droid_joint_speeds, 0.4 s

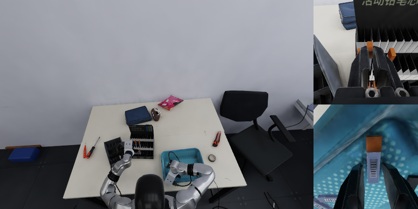R joints -75 -66 86 -30 -12 16 67, 198 -136 16, -2 0 -100, 57 82 -1, 27. L joints -45 47 -17 -17 -73 44 42, 400 137 151, 93 -9 -36, -10 -99 0, 5. Camera -92 -32 1077, 67 -2 -75, -7 -100 -3

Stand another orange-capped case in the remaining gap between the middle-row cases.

[0.00, 0.00, 0.00, -0.01, 0.00, 0.00, 0.00, 0.66, 0.01, 0.01, 0.00, 0.00, 0.01, -0.01, -0.01, 1.00]
